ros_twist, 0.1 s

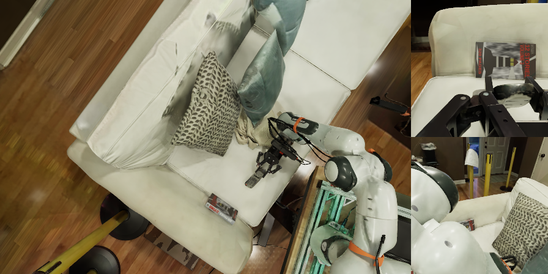R 318 -188 261, 30 95 -9, 95 -30 -2, 41. Camera 612 -204 1658, 2 -5 -100, -95 -32 0

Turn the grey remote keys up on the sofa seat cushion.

twist: {linear: {x: 0.002, y: -0.002, z: 0.003}, angular: {x: 0.00, y: 0.00, z: 0.00}}
gripper: {position: 0.002}
